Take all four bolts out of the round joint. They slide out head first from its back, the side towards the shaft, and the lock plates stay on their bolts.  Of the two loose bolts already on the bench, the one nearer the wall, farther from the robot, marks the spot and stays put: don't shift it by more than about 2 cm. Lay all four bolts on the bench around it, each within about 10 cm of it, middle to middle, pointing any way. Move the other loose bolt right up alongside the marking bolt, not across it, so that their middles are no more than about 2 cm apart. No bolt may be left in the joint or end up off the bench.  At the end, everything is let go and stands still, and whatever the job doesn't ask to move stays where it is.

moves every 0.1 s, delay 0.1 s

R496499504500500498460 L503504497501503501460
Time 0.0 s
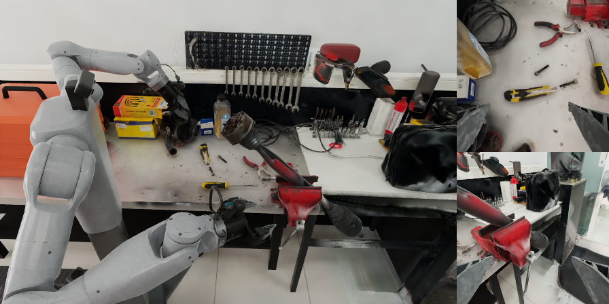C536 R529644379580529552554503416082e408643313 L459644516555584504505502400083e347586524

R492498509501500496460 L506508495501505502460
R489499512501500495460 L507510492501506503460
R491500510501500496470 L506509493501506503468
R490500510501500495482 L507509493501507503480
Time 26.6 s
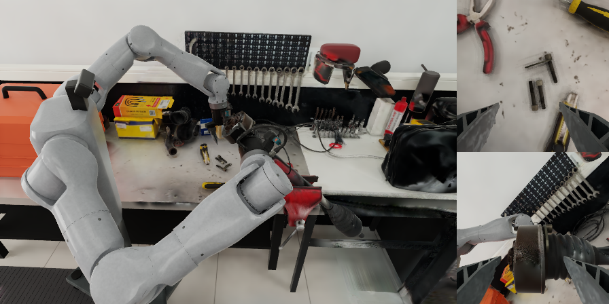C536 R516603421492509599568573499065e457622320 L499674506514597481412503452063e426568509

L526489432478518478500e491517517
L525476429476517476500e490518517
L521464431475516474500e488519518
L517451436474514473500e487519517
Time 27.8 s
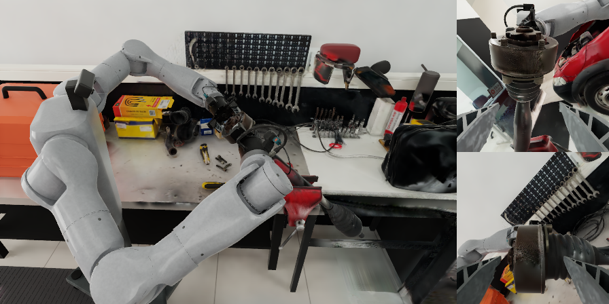C536 R516603421492509599568573499065e457622320 L509619451541503409428563470063e413586525

L497492498497500497500e498502501
L499498499
hold
hold
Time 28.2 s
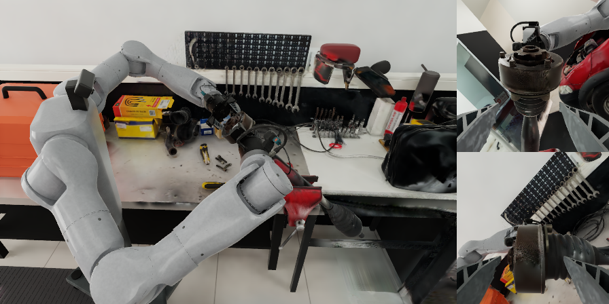C536 R516603421492509599568573499065e457622320 L508615450541497409431565467063e412586526

hold
R502498505 L501500497
R504495510 L503500495500501501500
R504493513e508491504 L503500492
R503494508e505488499 L503500494
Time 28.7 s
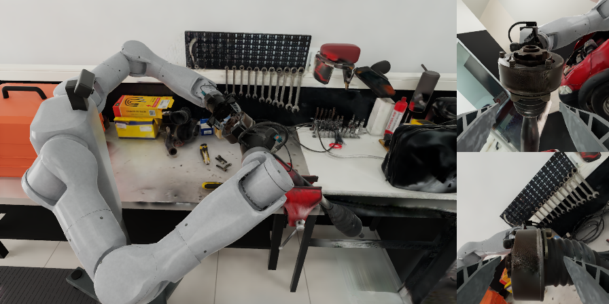C536 R517602423492509599568573499065e458622321 L509615449540498409430564468063e412586526

R502497508499501499500 L502501495
R502497511 L503501494
R500497515500501500500 L503500492
R499497511e503490499 L502500494
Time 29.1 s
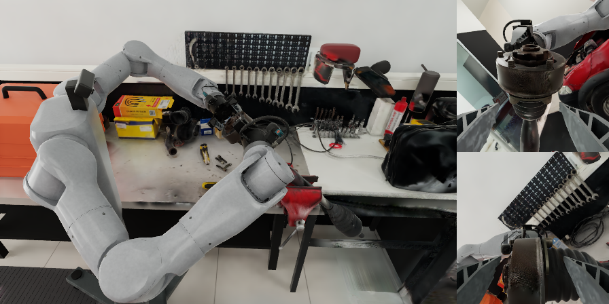C536 R518601427494510599568573497065e460619322 L510615447540498408430564468063e414586525

R498499510e503487497 L502500494
R499500511 L503501493500501501500
R499499514500501499500 L503500492
R497499511 L502500495
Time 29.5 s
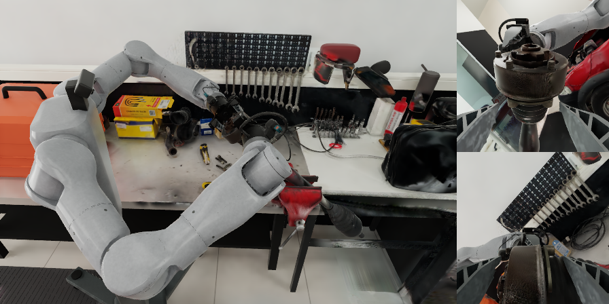C536 R519601432495509599568573496065e462617323 L511615445540498408430564468063e415586524

R497500509e502492499 L503500493
R498500509e502491499 L504500490
R500501504 L503500490
R503502501 L503500492
